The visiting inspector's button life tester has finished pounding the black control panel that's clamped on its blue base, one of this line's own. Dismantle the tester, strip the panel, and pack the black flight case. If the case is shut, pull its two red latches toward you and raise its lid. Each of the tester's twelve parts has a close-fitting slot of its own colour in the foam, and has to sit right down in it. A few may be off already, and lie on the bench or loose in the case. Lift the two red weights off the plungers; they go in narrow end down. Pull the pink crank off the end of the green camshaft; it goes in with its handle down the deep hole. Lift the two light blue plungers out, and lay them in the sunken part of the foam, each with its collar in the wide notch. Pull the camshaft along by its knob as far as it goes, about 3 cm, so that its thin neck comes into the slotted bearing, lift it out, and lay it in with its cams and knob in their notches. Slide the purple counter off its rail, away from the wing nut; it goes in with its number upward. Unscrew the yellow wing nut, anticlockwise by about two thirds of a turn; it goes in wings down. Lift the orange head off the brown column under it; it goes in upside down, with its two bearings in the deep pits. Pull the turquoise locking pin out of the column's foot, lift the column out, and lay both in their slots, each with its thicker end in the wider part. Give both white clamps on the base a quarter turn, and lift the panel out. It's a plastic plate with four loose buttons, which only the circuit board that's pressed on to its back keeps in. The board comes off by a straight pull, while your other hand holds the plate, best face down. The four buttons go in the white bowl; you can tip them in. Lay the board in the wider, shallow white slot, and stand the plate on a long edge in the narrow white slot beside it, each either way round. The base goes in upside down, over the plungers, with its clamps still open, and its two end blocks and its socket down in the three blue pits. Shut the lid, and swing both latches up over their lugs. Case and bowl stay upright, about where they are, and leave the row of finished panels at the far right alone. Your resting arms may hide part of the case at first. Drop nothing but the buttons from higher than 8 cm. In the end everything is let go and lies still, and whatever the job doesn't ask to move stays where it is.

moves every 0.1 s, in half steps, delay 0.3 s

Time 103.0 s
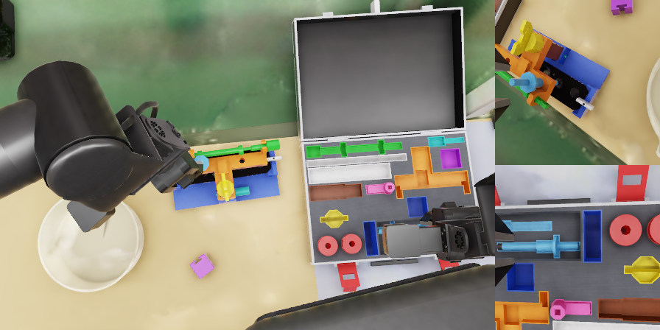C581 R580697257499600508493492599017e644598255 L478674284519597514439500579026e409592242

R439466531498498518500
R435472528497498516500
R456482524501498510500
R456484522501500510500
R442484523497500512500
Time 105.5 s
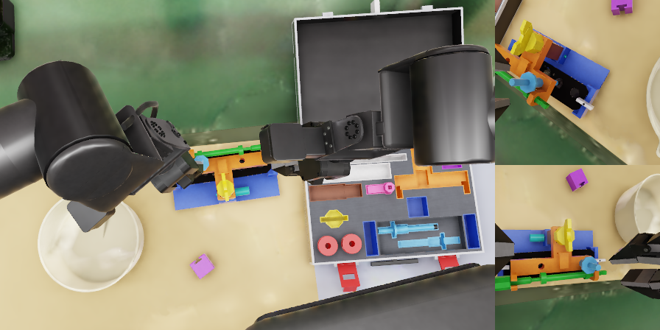C581 R510676283448585495488499599000e617610278 L478674284519597514439500579026e409592242

R440504517495500512500
R453502514497500510500
R463508511497498512500
R469512507497498512500
R478518502495498510500
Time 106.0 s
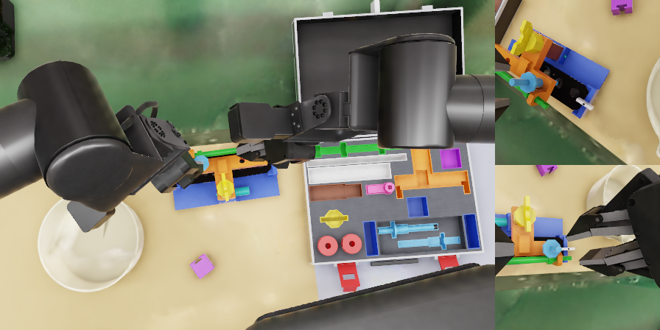C581 R497676288440580493488499599000e609614279 L478674284519597514439500579026e409592242

R480514500497498508500
R486512501497500506500
R488510499497498506500
R488510499497498506500
R488510499
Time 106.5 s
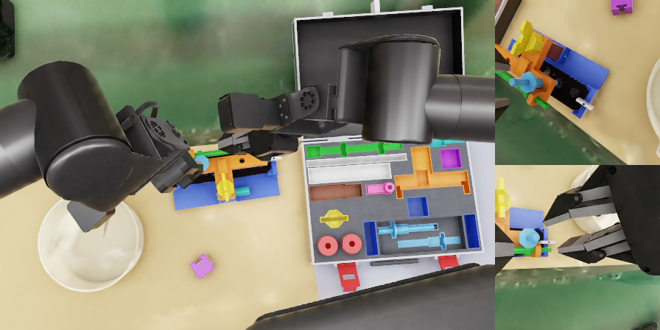C581 R491678290433574491486499599000e607617279 L478674284519597514439500579026e409592242

R488510499498500504500
R490506499
R498506498
R500502496
hold
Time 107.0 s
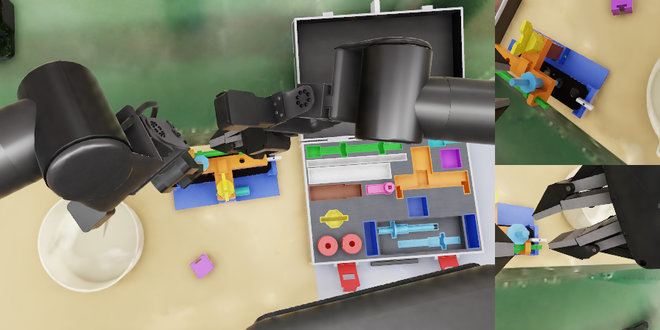C581 R488679291430571490486500599000e606618278 L478674284519597514439500579026e409592242

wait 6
R494516497 L506506501498500502500
R490530497 L514510501495500506500
R487538493 L512518505497500506500
R487538493 L506522505
R492536495 L502526502
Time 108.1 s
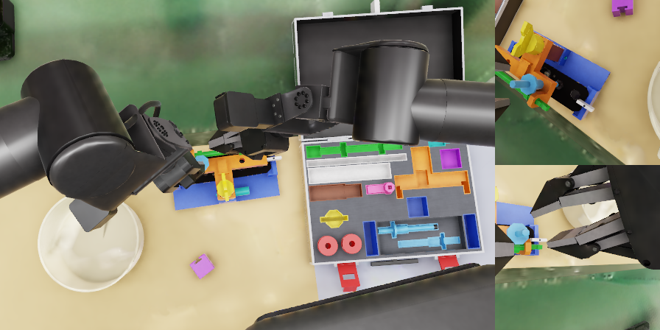C581 R487683291430571490486500599000e604620277 L480675284517598513439501579026e411592244

R496536498 L504526500
R498522498 L506536503
R498506496 L506546503
R502504496 L506542499
R502504496 L504534496
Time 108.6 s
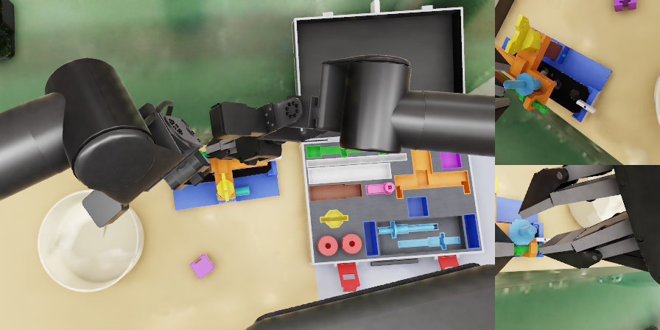C581 R485690290430571490486500599000e602623276 L481681286517598514439499579026e413595246

R500504498 L502518498
R500504498 L500508496
L500502500500500500483
L500502500500500500483
L500502500498500500488
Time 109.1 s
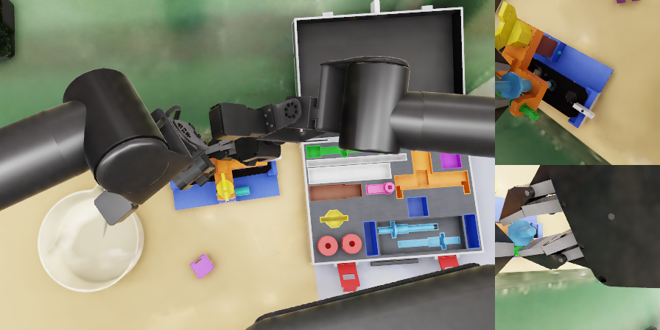C581 R485690290430571490486500599000e602623276 L482687286516598513439500579026e415598247

hold
hold
hold
hold
L498478498
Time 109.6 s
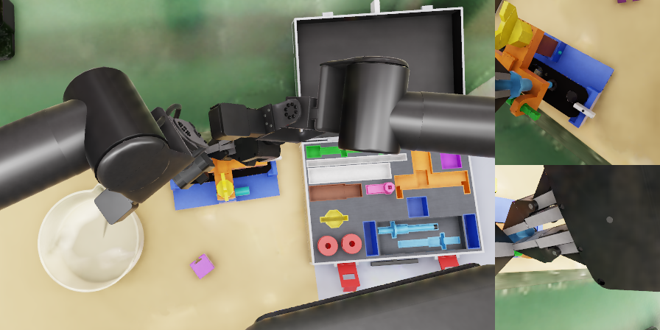C581 R485690290430571490486500599000e601623276 L482687286517598513439500579010e415597247

L498454498
L502440500
L502438502
L500438502
L500436504
L499442506504500500490
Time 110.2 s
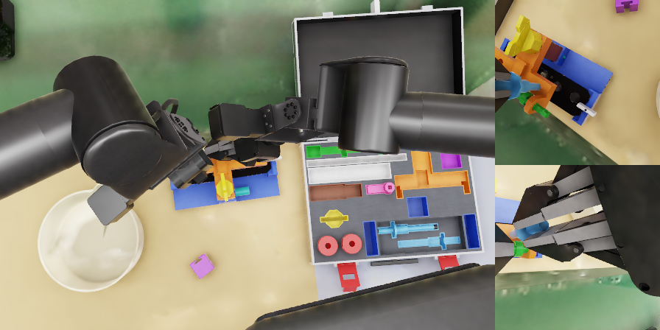C581 R485690290430571490486500599000e601623276 L482678285516598511439501579010e414594247

L499450508504500500491e493456505
L497458508502500500492e496458504
L493474509
R502492500 L495490508
R502482500 L498496504
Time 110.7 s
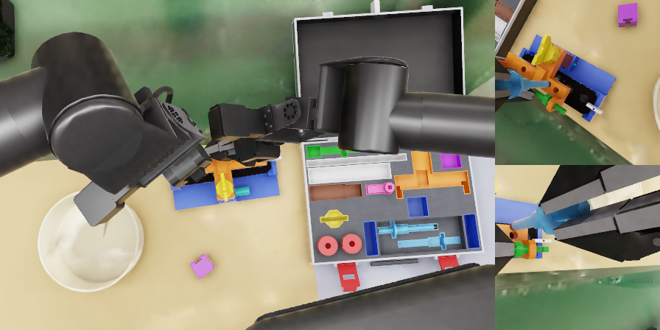C581 R485690290430571490486500599000e602623276 L482665285517598511439502579009e413587248

R502478502 L498496504
R495474508 L498496504
R491470509 L498498502e498484500
R491466511503500506500 Le498482500
R491466511503500506500
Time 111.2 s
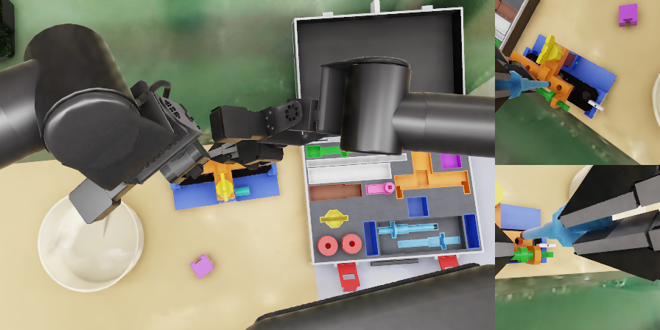C581 R487689288432572489486502599000e602622276 L482664285517598512439501579009e413584249

R491472509
R491478509
R493482509
R493484509
R491484507
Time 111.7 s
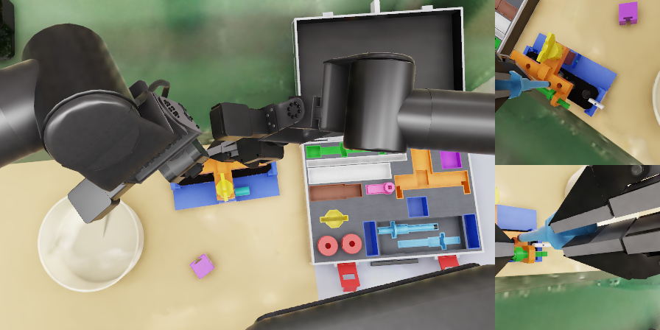C581 R486687289431571489486501599000e603621277 L482664286516598512439500579009e413583249

R491484507
R493488505
R496492504
R498496502
hold
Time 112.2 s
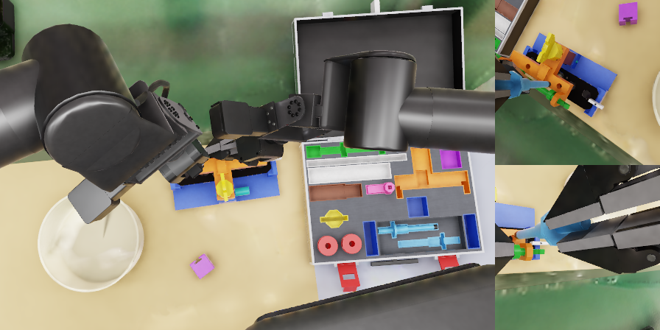C581 R486685289430571490486500599000e603621277 L482664285517598512439501579009e413582249

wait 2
R504484502510490495526
R510468503523482490526
R517452508527478488520 L502492502516506503492
R525450508527476488505 L504484504532510505492
R533444517527476488500 L510482503536512505492
